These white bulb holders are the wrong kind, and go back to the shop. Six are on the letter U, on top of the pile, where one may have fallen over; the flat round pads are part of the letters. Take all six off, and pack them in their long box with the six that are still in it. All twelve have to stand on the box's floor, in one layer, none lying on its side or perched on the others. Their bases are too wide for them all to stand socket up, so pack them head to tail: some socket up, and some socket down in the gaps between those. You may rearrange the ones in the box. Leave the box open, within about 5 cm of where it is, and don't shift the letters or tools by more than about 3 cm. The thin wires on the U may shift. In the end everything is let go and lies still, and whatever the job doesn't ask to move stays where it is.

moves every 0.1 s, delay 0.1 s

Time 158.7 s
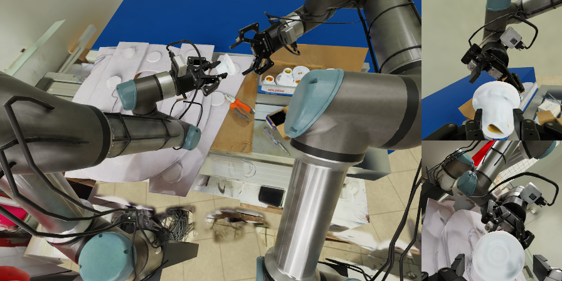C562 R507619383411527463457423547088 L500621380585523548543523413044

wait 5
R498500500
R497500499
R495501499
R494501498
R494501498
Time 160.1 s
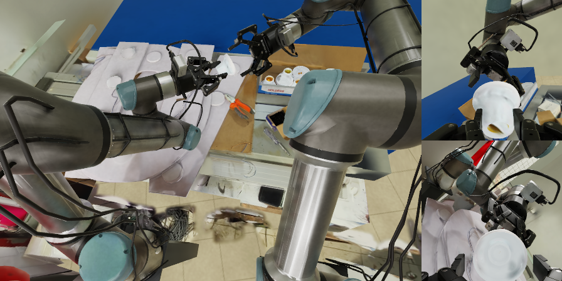C562 R506620383411527463457423548088 L500621380585523548543523413044

R495499498
R495499498
R495499498
R496499498
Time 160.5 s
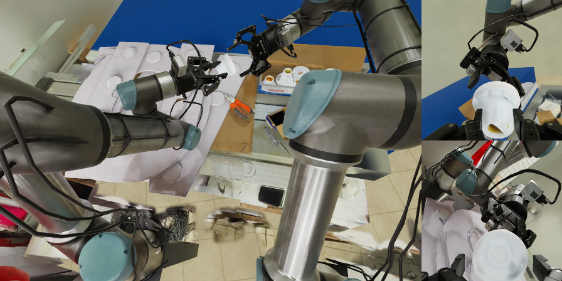C562 R505620382411527463457423548088 L500621380585523548543523413044

R496499498
R496499498
R496499498
R496498498501500500460
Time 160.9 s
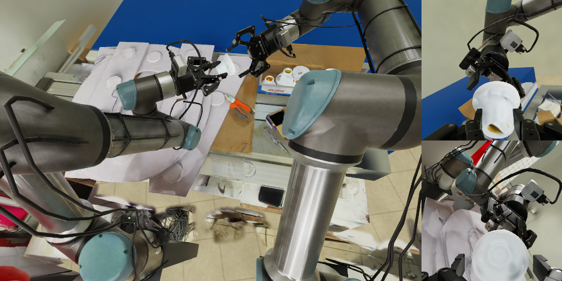C562 R504621382411527463457423548088 L500621380585523548543523413044

R497498498501500500460
R498498498501500500460
R498498499
R498498499500500500460
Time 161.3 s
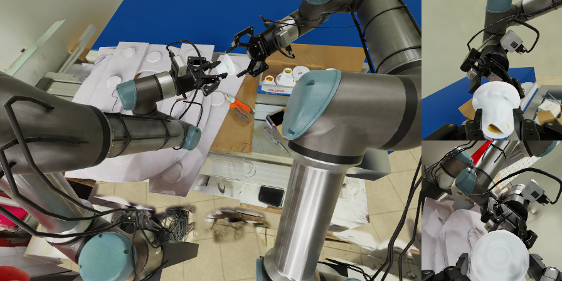C562 R504621382411527463457423547072 L500621380585523548543523413044

R499499498500500499460
R499499498500500499460 L500499500500500500540
R499499498500500500460 L500499500500500500540
R499499498 L500499500500500500540
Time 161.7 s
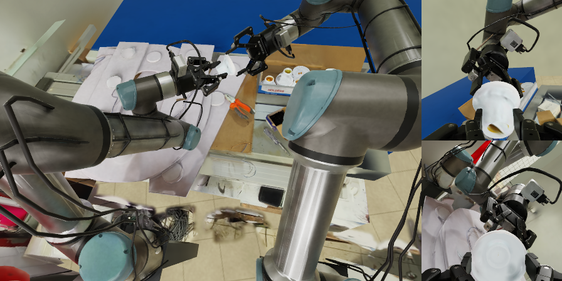C562 R504620382411527464457423547072 L500621380585523548543523413044

R499499498 L500499500500500500540
L500499500500500500539
L500499500500500500522
L501500500500500500506
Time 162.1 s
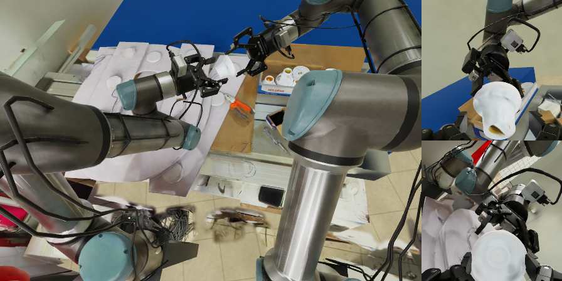C562 R503620382411527463457423547072 L500621380585523548543523413083

L501500500
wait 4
R501503501501498499490
R505510501505495496490
R512521502511490493490
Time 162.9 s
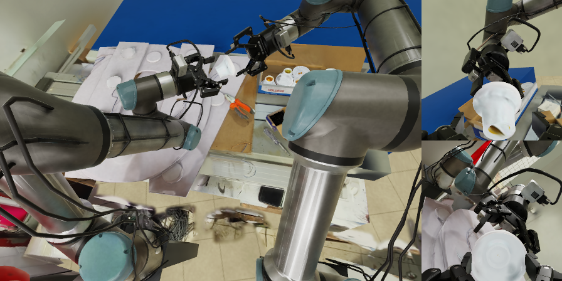C562 R504620381411528463457423547072 L500621380585523548543523413088

R521537505517485488490
R532551511524479483490
R544563521530475477490
R556571534535472472490
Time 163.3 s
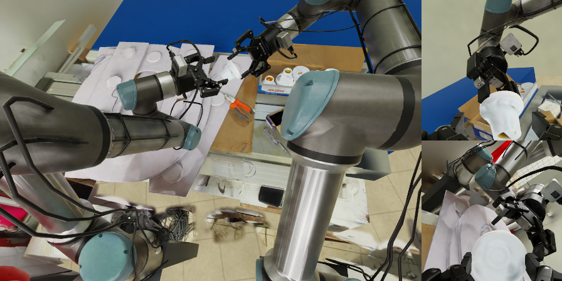C562 R509629383420543457444422528072 L500621380585523548543523413088

R567574550539471467490
R576571566541472463490
R583563581542474460490
R566545567532481468490
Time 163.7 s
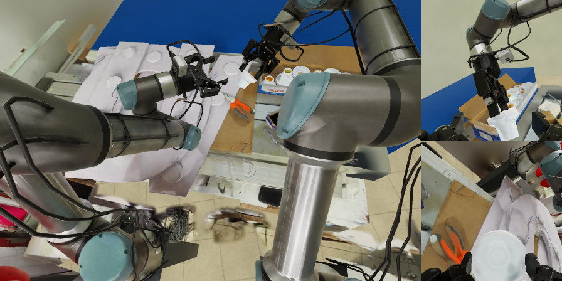C562 R525646394447575460422438488072 L500621380585523548543523413088

R567534574531484468490
R567522577530487468490
R568513581530489467490
R565505579529491468490
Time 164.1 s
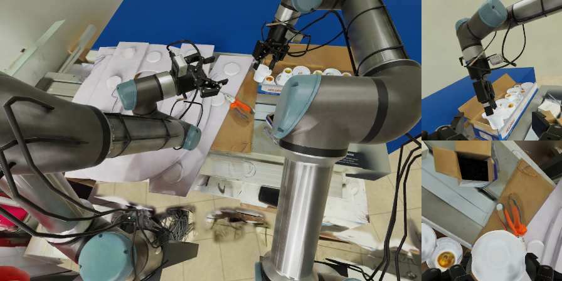C562 R542653412474594478412468464072 L500621380585523548543523413088

R556498570525494472490
R543496553519496479490
R528496535512497486490
R516498521507498492490
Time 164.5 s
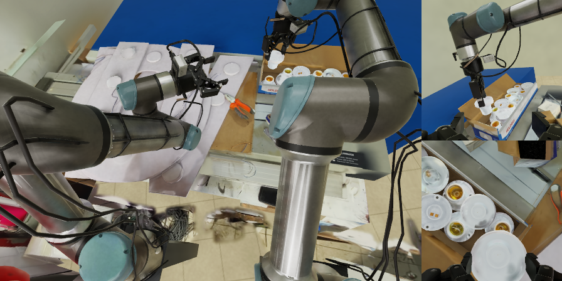C562 R555653428496600496410495456072 L500621380585523548543523413088

R508500511504499496490
R503502506
R501502503
R500503501
